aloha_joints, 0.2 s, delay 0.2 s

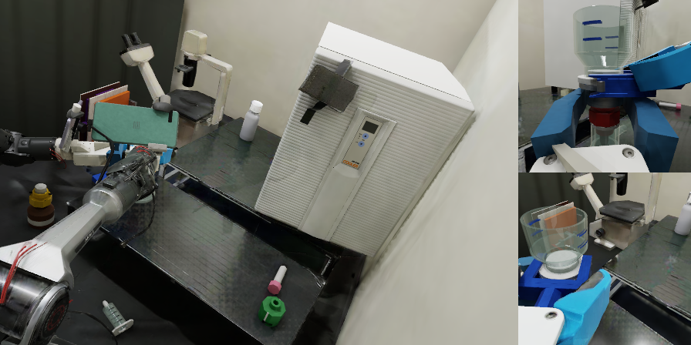R joints 14 64 -57 54 22 80, 385 -93 313, 78 52 -33, 56 -83 0, 74. L joints -22 96 -50 35 -58 111, 411 -72 284, 57 -80 20, -82 -57 3, 43. Camera -253 -536 786, 83 21 -51, 40 -87 29
[-0.393, 1.676, -0.870, 0.602, -1.009, 1.945, 0.36, 0.246, 1.109, -0.989, 0.950, 0.377, 1.398, 0.62]

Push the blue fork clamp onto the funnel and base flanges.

[-0.408, 1.674, -0.869, 0.649, -1.072, 1.927, 0.00, 0.274, 1.151, -1.022, 0.922, 0.320, 1.434, 0.28]
